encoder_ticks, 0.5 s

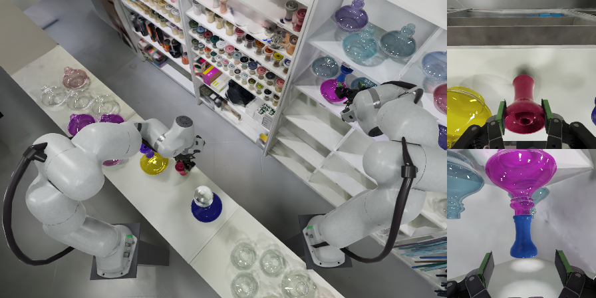R joints 31 -2 -47 -134 152 157 22, 616 -628 291, 93 -5 -38, 5 100 0, 88. L joints -23 14 -20 -135 7 134 -4, 329 172 75, -17 16 -97, -69 -73 0, 54. Camera -149 -26 1308, 41 -1 -91, -4 -100 -1
2406,2030,1518,523,3774,3832,2294,88,1790,2207,1825,513,2124,3568,2005,54

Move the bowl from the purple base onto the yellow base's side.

2406,2030,1518,523,3774,3832,2294,88,1787,2233,1827,520,2135,3595,1994,14
